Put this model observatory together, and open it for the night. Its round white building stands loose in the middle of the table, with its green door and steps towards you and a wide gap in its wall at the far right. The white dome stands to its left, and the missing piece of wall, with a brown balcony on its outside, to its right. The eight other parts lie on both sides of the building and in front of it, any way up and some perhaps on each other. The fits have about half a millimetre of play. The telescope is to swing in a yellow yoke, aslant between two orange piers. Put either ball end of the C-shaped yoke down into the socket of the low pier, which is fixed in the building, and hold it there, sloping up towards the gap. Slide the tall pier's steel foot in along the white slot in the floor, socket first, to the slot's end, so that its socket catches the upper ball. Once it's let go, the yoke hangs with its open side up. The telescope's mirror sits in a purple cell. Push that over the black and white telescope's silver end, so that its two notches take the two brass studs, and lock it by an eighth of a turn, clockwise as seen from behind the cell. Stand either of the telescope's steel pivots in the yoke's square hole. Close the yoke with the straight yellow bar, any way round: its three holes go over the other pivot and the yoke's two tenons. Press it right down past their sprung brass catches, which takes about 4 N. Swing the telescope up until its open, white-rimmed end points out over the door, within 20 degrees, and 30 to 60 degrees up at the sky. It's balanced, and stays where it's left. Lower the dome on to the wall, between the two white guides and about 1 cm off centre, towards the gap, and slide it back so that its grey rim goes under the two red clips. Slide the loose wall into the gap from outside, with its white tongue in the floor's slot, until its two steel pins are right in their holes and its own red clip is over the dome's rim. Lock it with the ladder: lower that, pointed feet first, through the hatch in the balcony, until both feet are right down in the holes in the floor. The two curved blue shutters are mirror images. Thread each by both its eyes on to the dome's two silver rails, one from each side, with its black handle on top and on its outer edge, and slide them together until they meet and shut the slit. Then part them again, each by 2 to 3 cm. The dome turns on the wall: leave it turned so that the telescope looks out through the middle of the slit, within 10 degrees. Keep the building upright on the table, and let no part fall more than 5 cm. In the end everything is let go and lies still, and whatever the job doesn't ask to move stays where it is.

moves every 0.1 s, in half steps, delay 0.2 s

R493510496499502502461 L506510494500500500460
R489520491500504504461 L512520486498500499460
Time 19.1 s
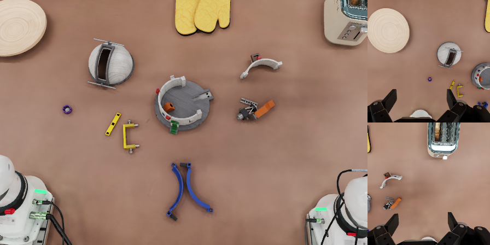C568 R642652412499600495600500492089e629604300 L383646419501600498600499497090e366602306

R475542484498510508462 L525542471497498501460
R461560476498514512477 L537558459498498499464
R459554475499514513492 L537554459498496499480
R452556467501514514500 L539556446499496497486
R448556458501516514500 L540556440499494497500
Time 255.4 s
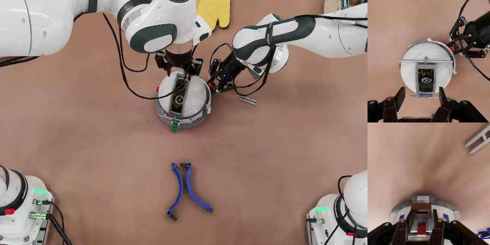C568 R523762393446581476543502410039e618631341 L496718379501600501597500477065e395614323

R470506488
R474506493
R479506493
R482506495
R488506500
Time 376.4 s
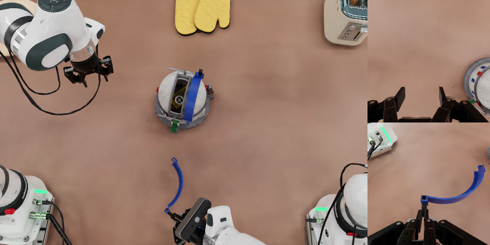C568 R492754274440571537558507581009e604645210 L429720375499600502595500531065e359601292

R496500500
R495500497
R496498495
R494498494
R494498494
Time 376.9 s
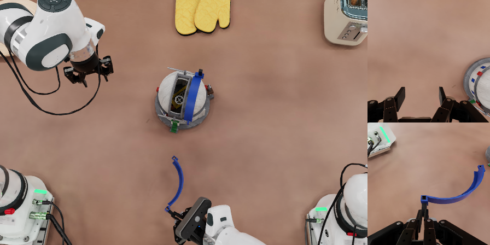C568 R492755275441571538559506581009e604646209 L429720375499600502595500531065e359601292

R496498495
hold
hold
hold
hold
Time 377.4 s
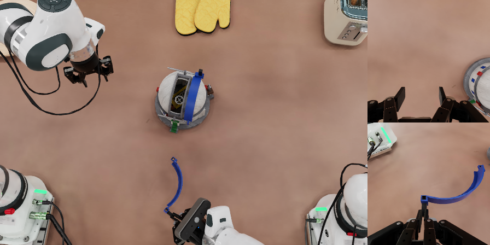C568 R492755275440571537559507581009e604646210 L429720375499600502595500531065e359601292

R497492505497502501491
R493486508494506503491
R484468512486512508491
R475450516480518512491
R468432521472524517491
R464420524465530517491
R464416528460532519491
R465414531455534519491e468388599
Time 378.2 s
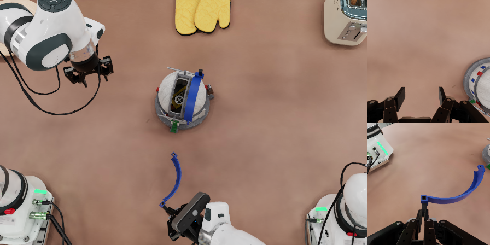C568 R487748279438568539565516574009e602644212 L429720375499600502595500531065e359601292

R465416535453532520491
R467418539453532520491
R469426544454532521491
R468428549454530521491
R468432553454530521491e477416615
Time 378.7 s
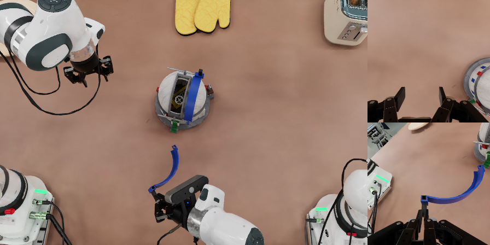C568 R479734287437567539575541552009e596633222 L429720375499600502595500531065e359601292

R468434558454530521491
R468438562454532521491
R467440564454532521491
R469446565453532522491
R470448566453532522491
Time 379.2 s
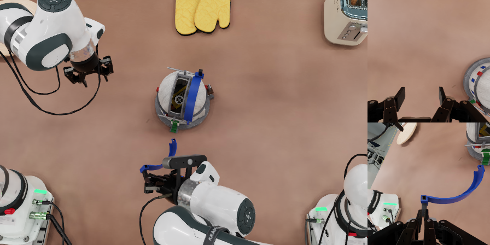C568 R472724300436567537576560525009e590624237 L429720375499600502595500531065e359601292

R471450569453532522491
R472450571455532523491
R473448574454530525491e501460610
R474446577456530526491
R474448577456530526491
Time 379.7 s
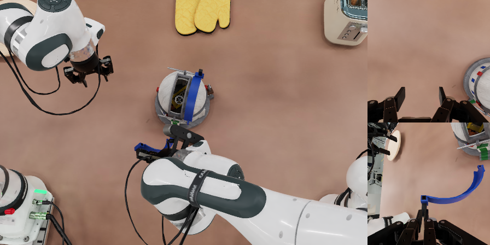C568 R467719316436568535570571492009e585618254 L429720375499600502595500531065e359601292

R470450575456528526491
R470448579458528527491
R471444585459528528491
R475440587461528529491
R473440586461526529491
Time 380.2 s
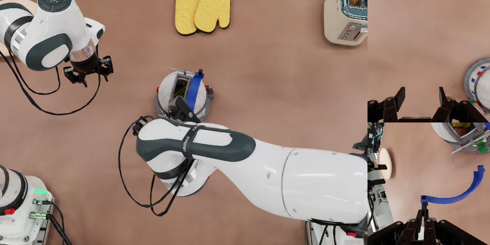C568 R464718333436569533556572459009e581616270 L429720375499600502595500531065e359601292

R474442584461526529491e516488536
R477442583461526529491e513492518
R482448582462526527491
R489462578464526524491
R491476582465526522491
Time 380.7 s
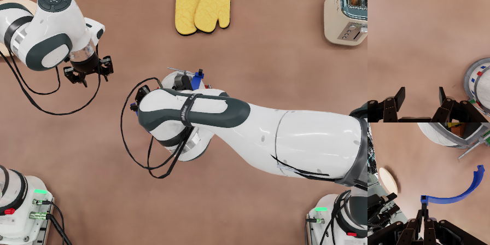C568 R461715352432567530533565431009e580616281 L429720375499600502595500531065e359601292

R491478591465528522491e483512514
R489478599465528522491e478518515
R486476604465528522491
R488478601466528520491
R491482600466528520491
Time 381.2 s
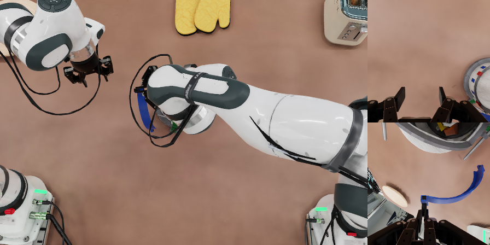C568 R463716368431567528510547412009e578618284 L429720375499600502595500531065e359601292

R498484599465528522491
R502484599465526522491
R510484594468526521491
R509480583471522520491
R504476564479516518491
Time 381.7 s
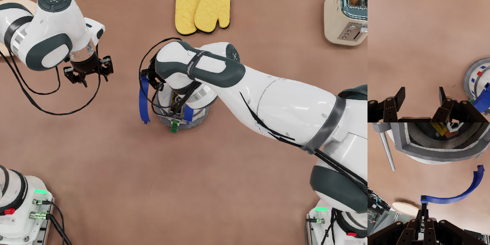C568 R466720385430566526487524404009e574622290 L429720375499600502595500531065e359601292

R503472548484512516491e496506511
R503470536487510516491e500502504
R501470528490508515491
R497468521493506512491
R498468512496504511491
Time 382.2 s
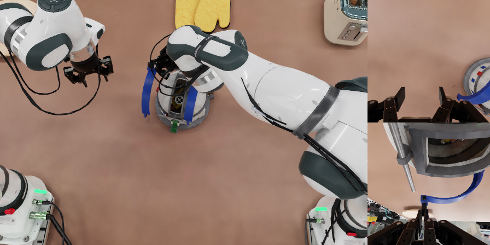C568 R472723395429566525475508404009e572625295 L429720375499600502595500531065e359601292

R500468509499502511491
R502468505499500511491
R504470505500500509491
R508470502500498509491
R506468501500498509491
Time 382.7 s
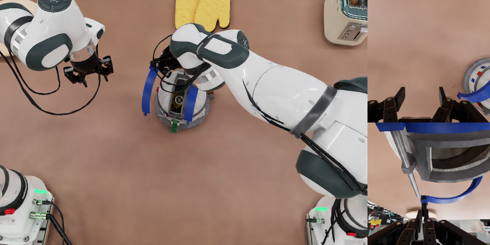C568 R473725397429566525471505405009e572626295 L429720375499600502595500531065e359601292

R503464499501496510491
R498462499501496510491
R496458500501496510491
R496458500503494511491
R496458500503494511491
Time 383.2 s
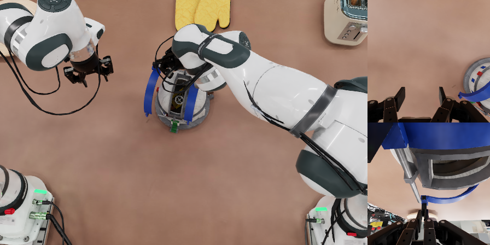C568 R475726397430566525470504405009e572625295 L429720375499600502595500531065e359601292

R496458500502496508491
R497464496501498507491
R497472494
R499486490
R502500492
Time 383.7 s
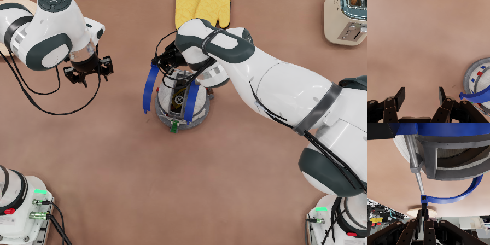C568 R474722398427563525471504404009e573624295 L429720375499600502595500531065e359601292

R504508493
R503510495
R501506498
hold
hold
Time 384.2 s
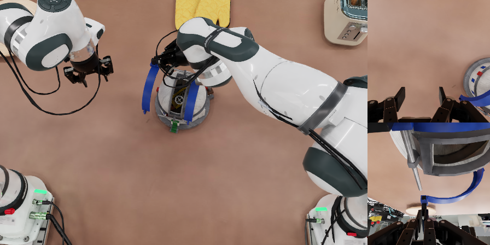C568 R475721397426563524471503404009e574623295 L429720375499600502595500531065e359601292

hold
R501500503
R504500505502498501491
R510500503
R516500504
R521500503
R525498500
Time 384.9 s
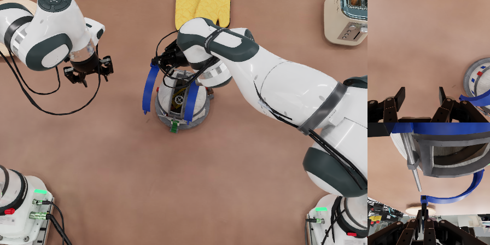C568 R475721397426563524472504404009e574623295 L429720375499600502595500531065e359601292

R519496499
R520494497
R520494497
R520496497
R518496496
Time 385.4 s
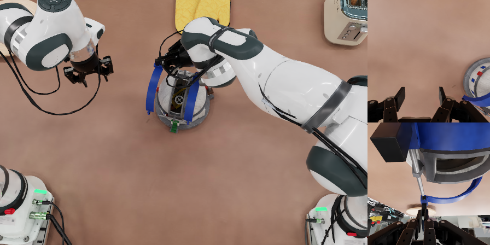C568 R478722397426563525472504404009e575622295 L429720375499600502595500531065e359601292

R516496495
R512496495
R508496498
R505496498
R504496500
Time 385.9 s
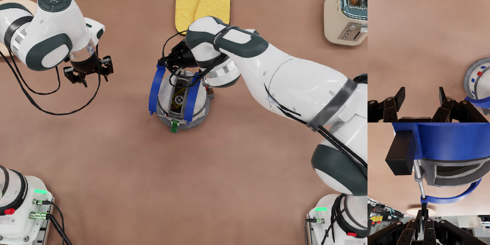C568 R480722396426563524472504404009e577621295 L429720375499600502595500531065e359601292

R504496500
R504496500
R504496500
R503496499
hold
hold
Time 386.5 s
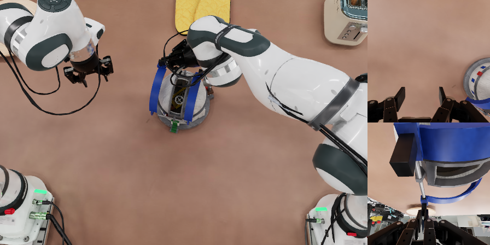C568 R481721396426563524472504404009e578620295 L429720375499600502595500531065e359601292

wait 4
R500502500
R503502499
R505502498
R505502498
R508500498
R508498498
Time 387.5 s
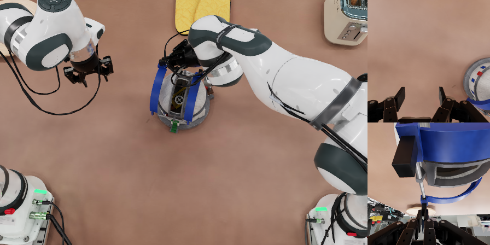C568 R481721396426563524472504404009e578620295 L429720375499600502595500531065e359601292

R508498498
R508496498
R508496498
R508496498
R508498498
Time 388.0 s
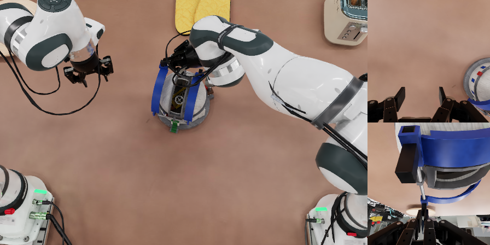C568 R482721396426563524472504404009e579619295 L429720375499600502595500531065e359601292

R505498498
R503500499
hold
hold
R503500499
R505500498
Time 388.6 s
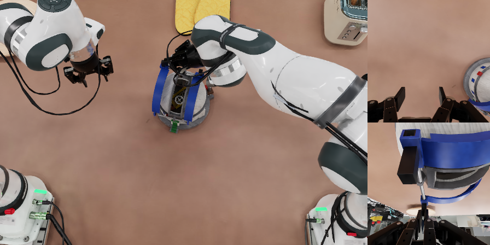C568 R483721396426563524472504404009e579619295 L429720375499600502595500531065e359601292

R507500499
R510500499
R511500497
R511500497
R511500497
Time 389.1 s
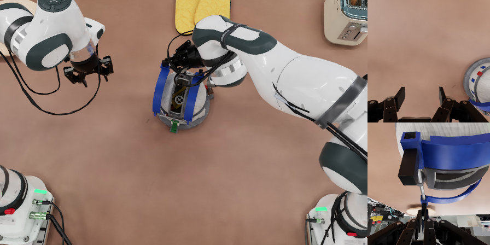C568 R484721395426562524472504404009e580619295 L429720375499600502595500531065e359601292

R511500497
R511500497
R511500497
R511500497
R514500496
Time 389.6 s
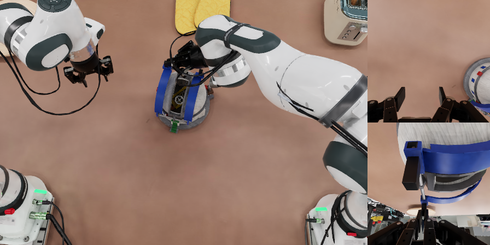C568 R486721395426562524472504404009e581618295 L429720375499600502595500531065e359601292

R514502496
R514502496
R511502497
R508500498
R505500498
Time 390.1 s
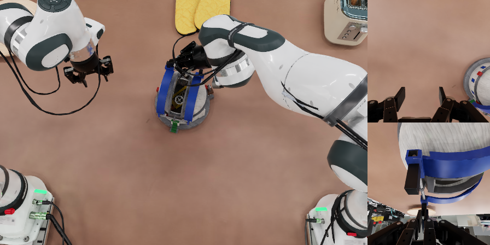C568 R487721394426562524472503404009e582617295 L429720375499600502595500531065e359601292

hold
hold
hold
hold
R500500500501500498514 L500496500500506500460
R500502500501500498513 L502492501500510500460
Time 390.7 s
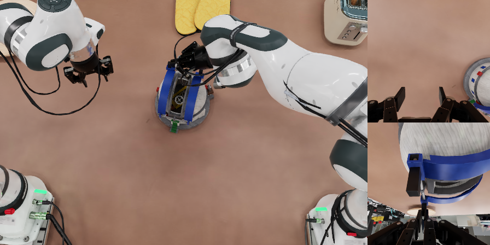C568 R488721394425562524472503404009e583616295 L429720375499600502595500531065e359601292

R503500499501500498513 L504482502500522500460
R504498500 L505472503500530500460
R513490498 L508458502500542500472
R521482495 L511448504500548500479
R534470492 L514444503500554500495
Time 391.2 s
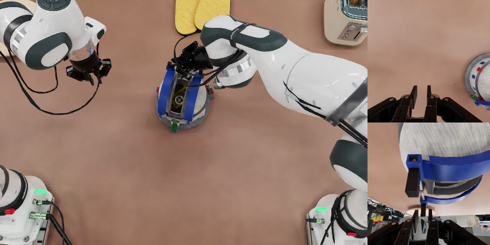C568 R489721394426562524473504404022e584616294 L429719375499600502598500521014e359601291

R547458485 L513444505498556499500
R561446477498500495500 L513448505498556499500
R570438468496500491500 L514450508498554499500
R555448471494500494500 L511464506500538500499
R560456462490500490500 L512464507500538500499
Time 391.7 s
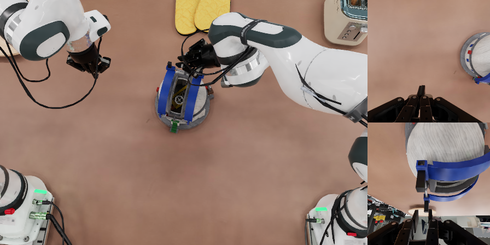C568 R495717393427564525472506404022e591612294 L431709375500600502599500487001e356602290

R568470455489500483500 L512464507500542500499
R559480464489502483500 L510470508500536500499
R557498458490504481500 L511466509500538500499
R560516458490502476500 L515462510500542500499
R549518470493504480500 L511468509500534500499
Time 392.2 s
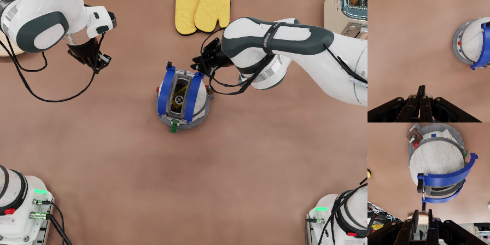C568 R507711386434572520474503403022e607605293 L434703376502600501593499463001e355602290

R540534477493504480479 L515464510500538500499
R534546484493504480479 L519464511500544500499
R527552492494504478480 L523460513500552500499
R521554500494504478495 L526458514500554500499
R511546509496504482500 L532460517499554502499
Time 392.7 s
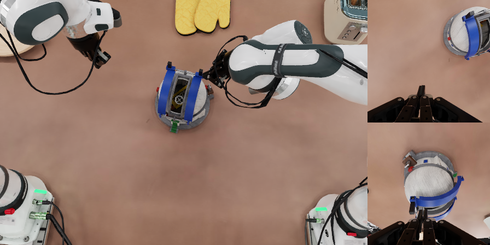C568 R516718379444581515475500403003e615604294 L436697377503600501580499441001e355602291

R506540517498504483500 L535464519499554502499
R503530524501506487500 L539470521499556502499
R502522526501506489498 L544476524499556502499
R498514529503506490498 L549482527499556502499
R496510528502506492498 L553486529499554502499
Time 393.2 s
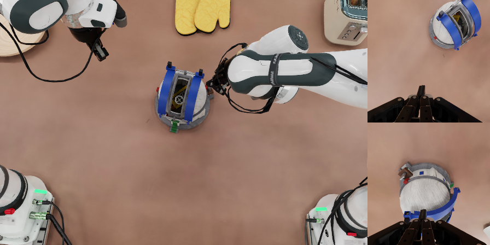C568 R519724376449585512476499403001e613604294 L441689377504600501554499416001e355602292

R496508528502506492498 L557490529498554504499
R496508528502504492498 L557494529498554504499
R494506527502504492498 L559500530498554504499
R493506521503502495498 L560506533499554502499
R492504514 L558512532501554503499
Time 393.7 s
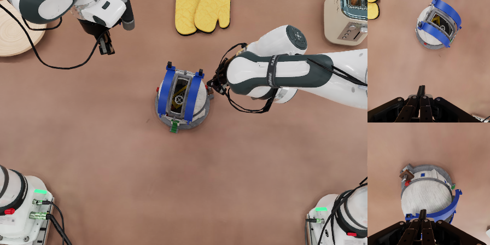C568 R520725377451586512474499403001e611604294 L448685380505600501522500402001e359602296

R494504506 L558518532501554503499
L556524531501554503499
R499496497 L558528532502554501499
R500494496 L557534534502554501499
R500492496 L557538534503554499499
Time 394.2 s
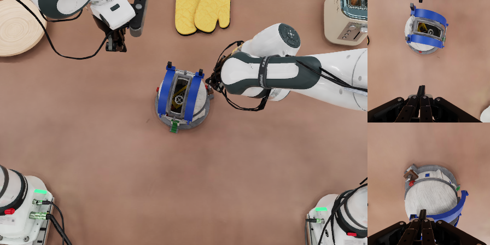C568 R519727380454587514474502404001e607605294 L456685382505600499490500401001e365602300

R500492496 L554542534503554499499
R498492495 L552544533503554499499
R498492495 L549546532503554499499
R498492495 L547548531504554497499
R498494495 L545550530504554497499
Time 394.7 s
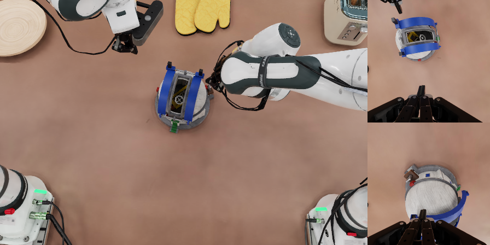C568 R519727380454588514474502404001e607605294 L463691384505600498452501412001e373603304

R499494493 L542552528505554498499
R499494493 L540554527505554498499
R500496496 L538556526505554498499
R501498494 L537558525505554498499
R503502495 L535558524505556498499
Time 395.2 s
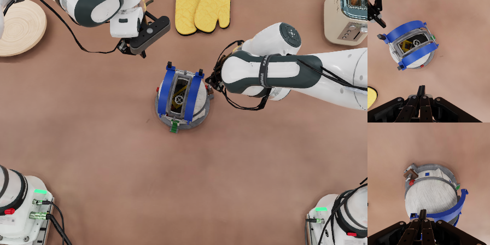C568 R518726380453587514473501404001e608605294 L469698386506600497425503434001e379604307

R505504496 L533560523505556498499
R505504496 L531560522505554498499
R504504497 L530562521505554498499
R504502497 L529564518504554497499
L527564517504554497499
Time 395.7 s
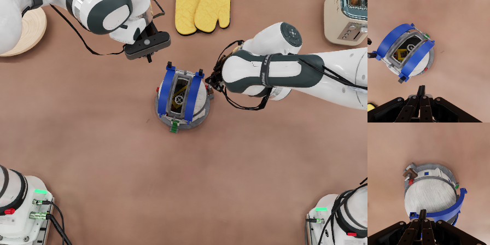C568 R518725379452587514473500404001e608605294 L472706388507600497408505462001e383605309

L524566518505554498499
L520564518505552498499
L515558518505546498499
L514552517504538497499
L510540515504524497499
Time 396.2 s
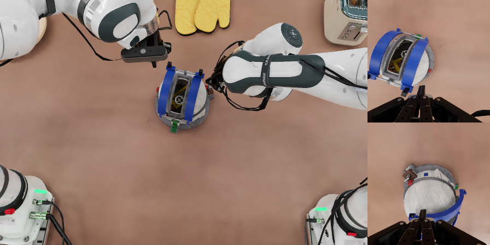C568 R519726379452587513474500403001e609605294 L476715388507600497400507499001e388607312

L508536514504520497499
L507534513504520497499
L506538510502522496499
L506538510501520498499
L505538512503518499499
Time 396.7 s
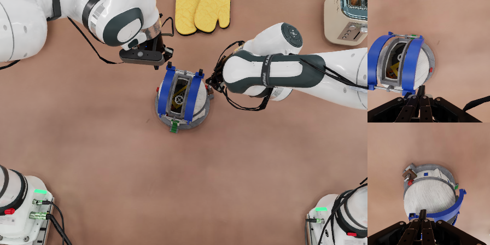C568 R519726379452587513474500403001e609605294 L477719389508600497402508516001e391609313

L505538512503516499499
L506532510503512499499
L504528509503506499499
L504524509
L503522511
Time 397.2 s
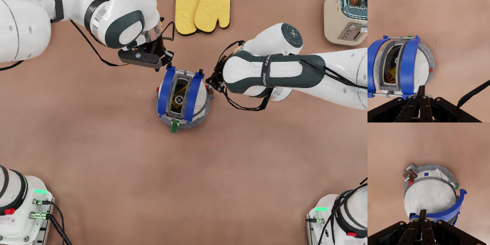C568 R519726379452587514474501404001e609605294 L478722389508600497404508526001e392609314

L501522510
L501522510
L501520507
L502516505
L503508504
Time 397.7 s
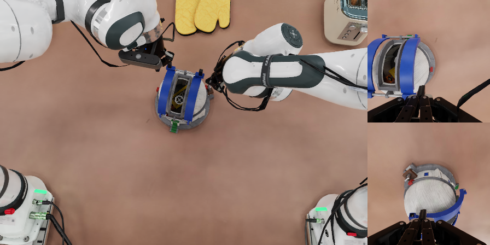C568 R519726379452587514474501404001e609605294 L478723390508600497404508527001e392609315

hold
L502496501
L502494501
L500494500
L500494500
L500494500
L500494500
L500494500
L500496500
L499496497
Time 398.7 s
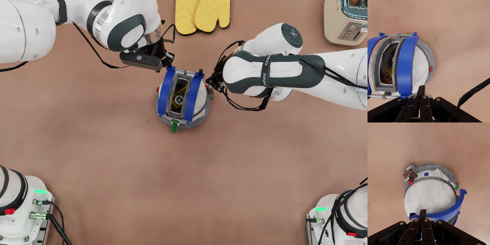C568 R519726379452587514474501404001e609605294 L478725391508600498404508527001e393610315

L499498497
L497498496
L497498496
L497498496
L497498496
L497500496
L497500496
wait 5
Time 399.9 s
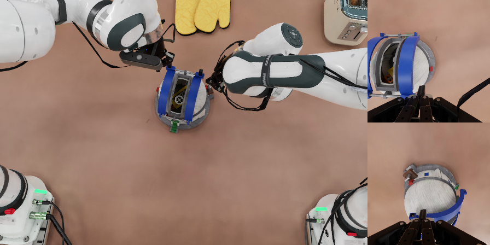C568 R519726379452587514474501403001e608605294 L478725391508600497404509527001e393610315

R497504501 L500504500
R497508501 L501506498
R495516502 L501514498498500499499
R495524502 L504522497
R489530503 L504530497
R488534505 L505534498499502502499
R483532506 L511534501
R481526510 L515530506
R476520514 L517526507
R471512519 L520520509
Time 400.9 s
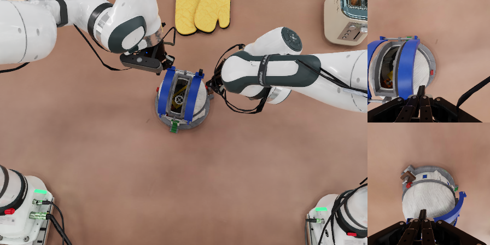C568 R519729378452587513474500404001e606606293 L478727388508600495404509527001e394610315

R469510519 L524518511
R469508519 L527516513e513512521
R466510520 L532516513e515514522
R464510519 L532516516
R463512518 L531516519504496500499
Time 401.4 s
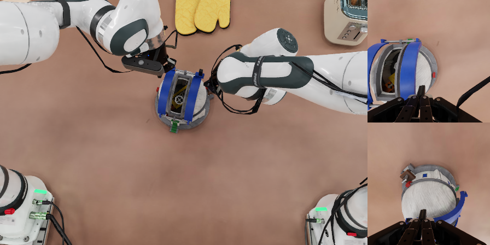C568 R517729378452587514474501404001e604606293 L479728387507600495404509528001e394611316

R460512519 L532516520505496503499
R460512519 L533518518505496503499
R462512520 L533518518505496503499
R467514518 L526518519505496503499
R468514517 L524520518505496503499
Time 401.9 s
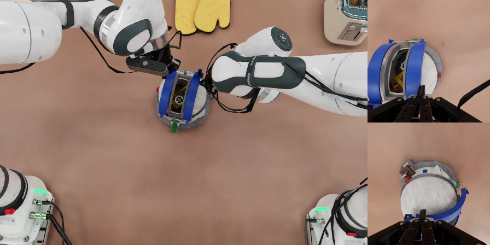C568 R513729379452587514475502403001e600607293 L484727385509599494405511528001e395611317

R468512517 L525520516504498505499
R468512517 L525520516504498505499
R468512517 L525520516504498505499
R470512518 L524520515504496505499
R471512516496504500498 L522520514504496505499
